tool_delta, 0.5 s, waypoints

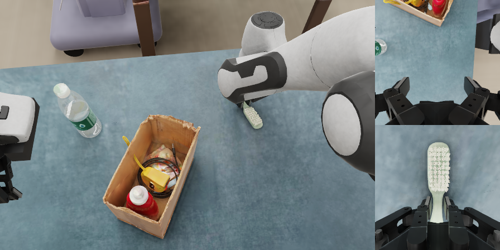R 174 845 545, 0 100 0, -89 0 -45, 21. L -302 559 211, -1 100 -3, 8 -3 -100, 85. Camera 866, 0 88 48, 100 0 0

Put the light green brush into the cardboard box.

R513540385499497450479
